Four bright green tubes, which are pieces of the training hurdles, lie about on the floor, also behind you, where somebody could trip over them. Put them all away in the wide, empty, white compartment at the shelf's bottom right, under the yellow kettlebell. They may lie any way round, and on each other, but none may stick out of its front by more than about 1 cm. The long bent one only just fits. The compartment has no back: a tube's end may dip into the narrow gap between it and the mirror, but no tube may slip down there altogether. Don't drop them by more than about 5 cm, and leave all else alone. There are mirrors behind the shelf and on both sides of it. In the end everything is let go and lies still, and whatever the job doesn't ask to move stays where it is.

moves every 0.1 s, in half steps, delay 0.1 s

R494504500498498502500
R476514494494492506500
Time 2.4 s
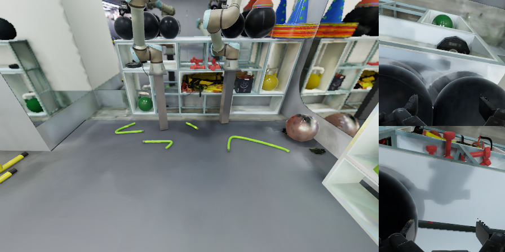C533 R575484719491587549402499482088 L355483708491587548401499483087

R449528487485482511500
R423544475475472514500
R402556462467466518500
R388564443461462517500
R377568420455458517500
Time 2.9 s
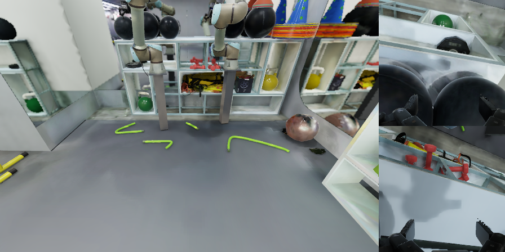C533 R560493714475592531407486466088 L355483708491587548401499483087

R377572396449456511500
R386572374447456507500
R399568359448456499500
R418560350450458495500
R436554351453462489500
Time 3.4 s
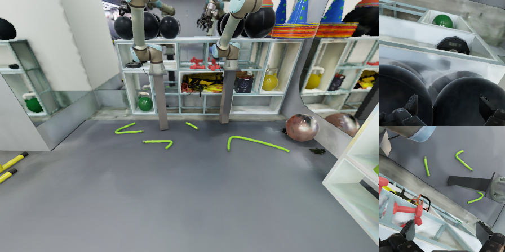C533 R534508688467593483424463447088 L355483708491587548401499483087

R455546361459468487500
R472538380467472486500
R484528407477478488500
R494518441484486493500
R498508474492496497500
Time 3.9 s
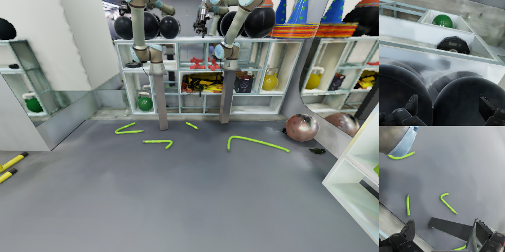C533 R526517661482586453433454442088 L355483708491587548401499483087

R500502494
hold
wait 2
R496504498500498498500
R485518491496496496500
R467540480493494491500
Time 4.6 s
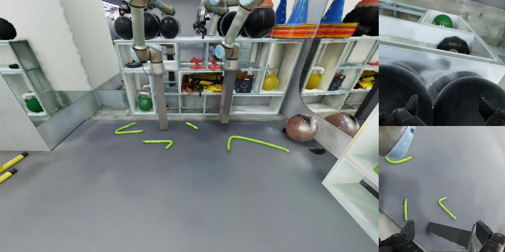C533 R525518658484585449433453442088 L355483708491587548401499483087

R452564465489492487500
R442588442485490483500
R439612418483488479500
R445634388484486473500
R459654359486484469500
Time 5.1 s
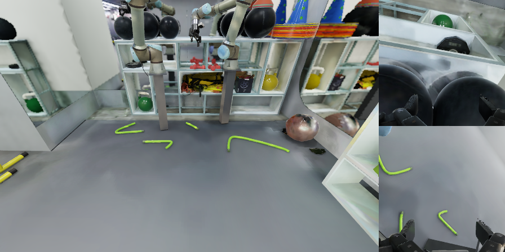C533 R514537646499580440432456442088 L355483708491587548401499483087

R485670331486482463500
R518684311491480461500
R557692297495478458500
R600692296499478456500
R639686305503478454500
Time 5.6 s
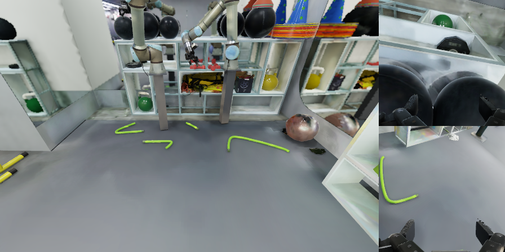C533 R516577605531571437431472434088 L355483708491587548401499483087

R674676325507478456500
R696662352513478461500
R710644385514480463500
R706622417516482467500
R692600446516484471500
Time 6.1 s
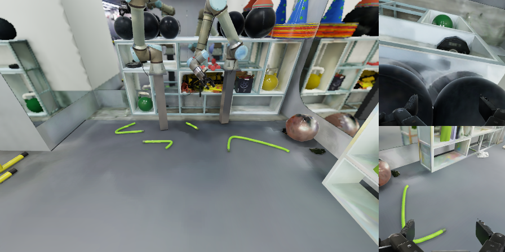C533 R557614570562560450438499422088 L355483708491587548401499483087

R660578468515486479500
R623556486513488485500
R576532495507494490500
R534514498502498496500
R508504499
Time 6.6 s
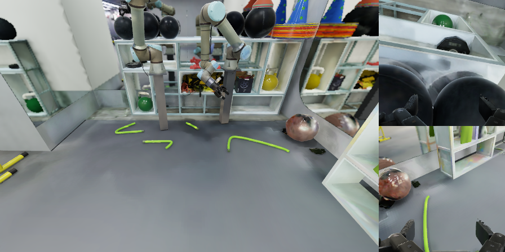C533 R587629565574555461446515417088 L355483708491587548401499483087

hold
hold
hold
R502508498
R501526490502498502500
R499556478502496504500
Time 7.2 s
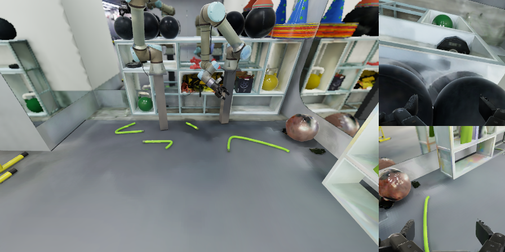C533 R588630564574555461446515417088 L355483708491587548401499483087

R500588466504494506500
R509616458503492508500
R523640453503492510500
R539662452501490512500
R559680456501490512500
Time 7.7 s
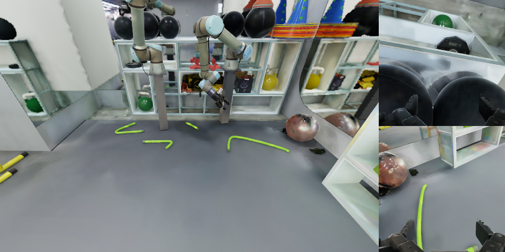C533 R590654556572561466449513415088 L355483708491587548401499483087

R581690463499490514500
R602694479499490512500
R618692498497490512500
R629684516497490510500
R638670537495492510500
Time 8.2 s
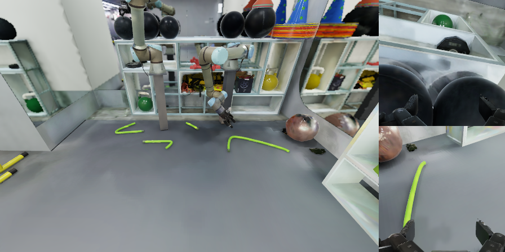C533 R611697550568567472456507411088 L355483708491587548401499483087

R639652553495492508500
R632632567495492508500
R618608572496494506500
R598584569496494504500
R572558557
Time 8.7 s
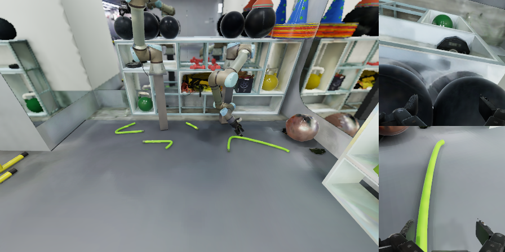C533 R640729563566571473461502408088 L355483708491587548401499483087

R544534535
R519514515
R504504502
hold
hold
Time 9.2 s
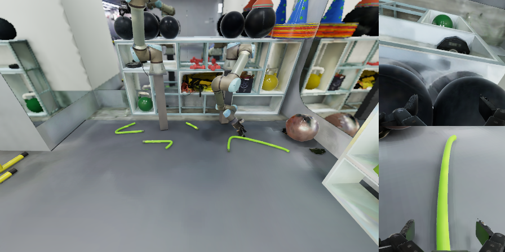C533 R648735570566571474462501408088 L355483708491587548401499483087

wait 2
R506506498498498502468
R514514499498498502468
R518518499500498500470
R516516499500500500485
R514514499
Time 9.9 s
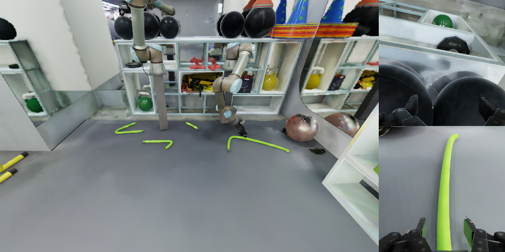C533 R650737569566571474463500407057 L355483708491587548401499483087

R514512499
R510512499
R508512499
R504512498
R506510500
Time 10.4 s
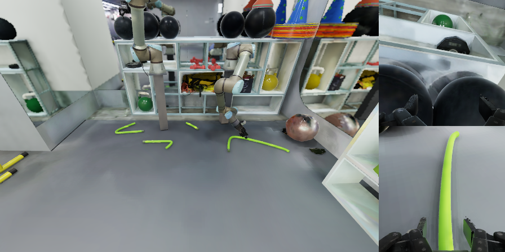C533 R652740569565571473463500407057 L355483708491587548401499483087

R504510500
R506510500
R504508498
R504506498
R502506498
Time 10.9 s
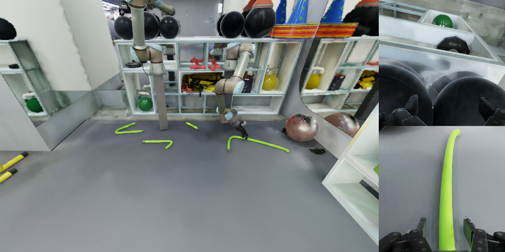C533 R653742569565571473463500407057 L355483708491587548401499483087

R502506500
R504506500
R504504500
R504504498
R502504498
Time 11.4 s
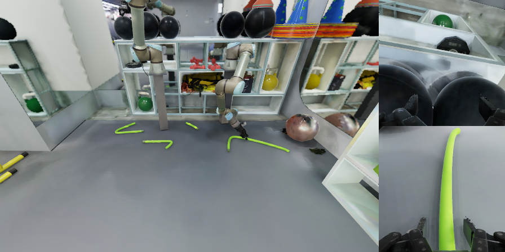C533 R653743569565571473463500407057 L355483708491587548401499483087

R502506498
R502506500
R502506500
R504504500
R504504500
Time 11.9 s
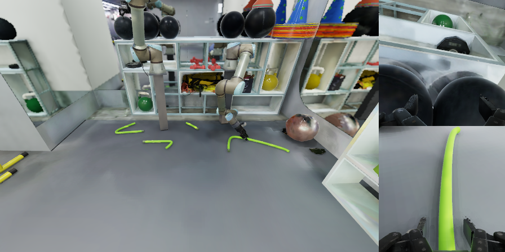C533 R654745568565571473463500407057 L355483708491587548401499483087

R502504500
hold
hold
hold
hold
R500500500500498500460
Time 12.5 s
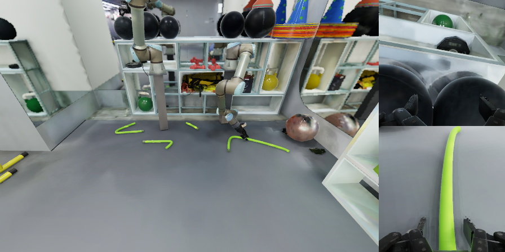C533 R654745568565571473463500407057 L355483708491587548401499483087

R500500500500498500460
R500500500500500500460
R500498498500500500460
R500500498500500500475
R500500500500498500476
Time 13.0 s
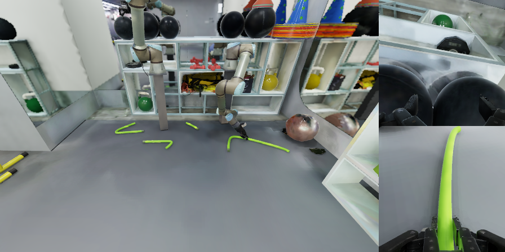C533 R654745568565571474463500407024 L355483708491587548401499483087

R500500500500500500476
R500500500500500500476
hold
hold
hold
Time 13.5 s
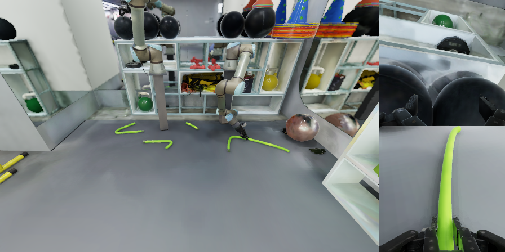C533 R654745568566571474463500407024 L355483708491587548401499483087

hold
R502488502
R500476500
R500466500
R498466496
R498466498
R498466496
